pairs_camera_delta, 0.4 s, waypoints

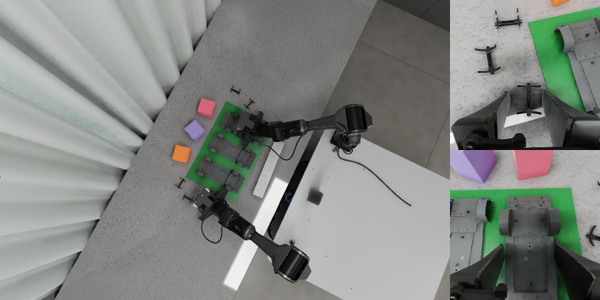R 71 -95 1334, -55 -14 83, 44 -88 14, 67. L -73 196 1299, -40 -20 89, 66 -74 13, 45. Camera 1327, 1 -15 -99

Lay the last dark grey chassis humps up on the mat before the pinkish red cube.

R: position x=+0 y=-2 z=+3 rotation rx=-0.4 ry=+0.4 rz=+0.6 grip=+15 | L: position x=+3 y=-1 z=+1 rotation rx=+0.1 ry=+0.6 rz=+0.4 grip=-25
